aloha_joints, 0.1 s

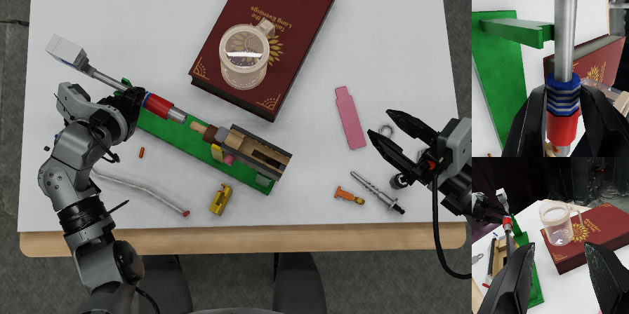R joints 8 -63 -10 -4 68 15 46, 289 -218 253, 70 70 -16, 66 -71 -24, 40. L joints -36 7 31 16 -95 52 67, 378 134 131, 61 -33 -72, 62 -36 70, 25. Camera 125 -11 952, 18 -1 -98, -4 -100 0
[-0.635, 0.124, 0.542, 0.281, -1.662, 0.907, 1.164, 0.30, 0.142, -1.096, -0.168, -0.062, 1.191, 0.262, 0.799, 0.49]

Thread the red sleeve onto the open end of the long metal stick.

[-0.612, 0.116, 0.522, 0.280, -1.622, 0.907, 1.104, 0.00, 0.142, -1.096, -0.168, -0.062, 1.191, 0.262, 0.799, 0.50]
